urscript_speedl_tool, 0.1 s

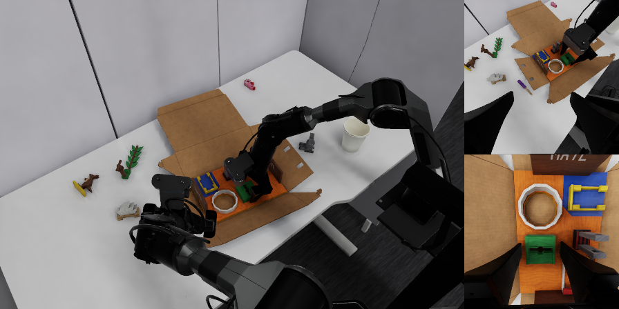R 42 849 592, -24 96 -12, -45 0 89, 68. L -101 708 423, 8 77 64, 99 0 -13, 100. Camera 879, 0 76 64, 100 0 0

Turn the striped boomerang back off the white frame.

speedl(in_tool([0.000, -0.003, -0.027, 0.00, 0.00, 0.00]), a=5) # right
rq_move(79) # right
speedl(in_tool([0.000, 0.000, 0.000, 0.00, 0.00, 0.00]), a=5) # left
rq_move(0) # left
